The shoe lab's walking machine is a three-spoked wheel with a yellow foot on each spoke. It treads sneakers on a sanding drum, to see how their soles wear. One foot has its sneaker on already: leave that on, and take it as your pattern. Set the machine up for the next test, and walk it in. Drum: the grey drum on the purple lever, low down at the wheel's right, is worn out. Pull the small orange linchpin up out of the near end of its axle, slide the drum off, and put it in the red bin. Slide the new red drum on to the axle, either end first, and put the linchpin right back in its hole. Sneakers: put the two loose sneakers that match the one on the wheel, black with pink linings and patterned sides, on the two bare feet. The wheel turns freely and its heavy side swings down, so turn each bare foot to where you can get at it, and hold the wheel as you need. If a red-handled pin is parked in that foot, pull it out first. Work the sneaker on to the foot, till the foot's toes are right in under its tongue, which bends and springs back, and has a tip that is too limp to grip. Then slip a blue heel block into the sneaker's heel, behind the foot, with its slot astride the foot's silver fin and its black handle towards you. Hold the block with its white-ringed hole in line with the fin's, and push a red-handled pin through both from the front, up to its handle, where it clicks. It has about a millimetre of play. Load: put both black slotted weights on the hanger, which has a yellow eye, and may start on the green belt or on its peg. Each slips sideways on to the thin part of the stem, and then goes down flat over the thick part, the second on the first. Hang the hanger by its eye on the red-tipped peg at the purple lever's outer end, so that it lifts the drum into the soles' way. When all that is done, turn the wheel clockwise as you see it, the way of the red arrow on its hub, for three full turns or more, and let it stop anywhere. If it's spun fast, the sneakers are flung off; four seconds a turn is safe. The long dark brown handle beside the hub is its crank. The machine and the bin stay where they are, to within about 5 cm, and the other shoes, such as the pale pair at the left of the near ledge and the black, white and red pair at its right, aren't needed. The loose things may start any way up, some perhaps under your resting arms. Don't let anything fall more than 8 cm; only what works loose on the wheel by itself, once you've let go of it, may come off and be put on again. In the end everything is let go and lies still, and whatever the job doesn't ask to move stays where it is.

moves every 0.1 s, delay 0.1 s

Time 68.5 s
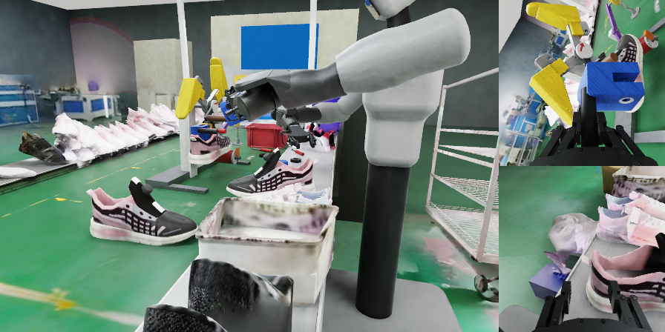C515 R546550506516525405401505484042e600532616 L489516484471507595547588508017e577486391

R499505502 L505501503516494478490
R499504501 L503504502516494478490
R499503501 L502505501516494478490
R499503501 L497507499516493478490
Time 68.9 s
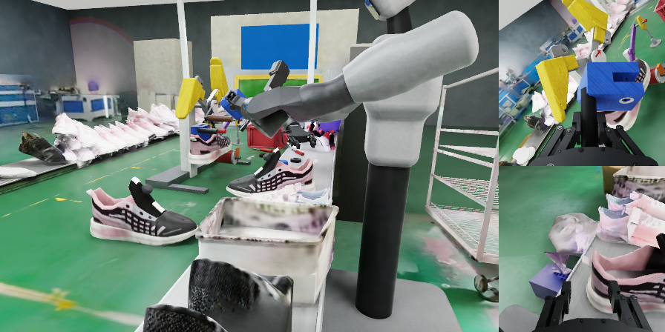C515 R546551506516526405401504484042e599530616 L490515485462494592570564533017e579487391

R499503501 L494508498516493478490
R499503501 L488509497516494478490
R499503501e497493504 L483510496516494479490
R499502501e497493505 L482510495513494482490
